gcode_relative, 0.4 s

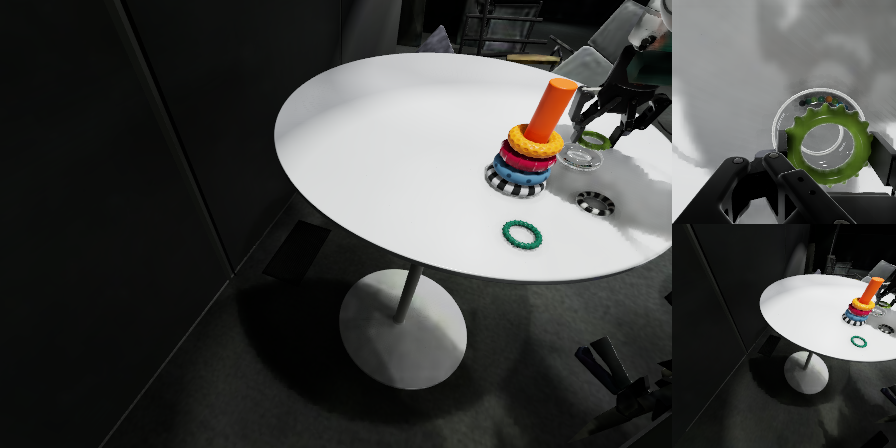R 565 -157 56, 1 -1 -100, 62 78 0, 61. Camera 270 530 408, 62 -28 -73, -41 -91 0

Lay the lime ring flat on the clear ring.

G91 G1 X0.8 Y0.3 Z-9.2 A0.0 B0.0 C-0.1 S20.9
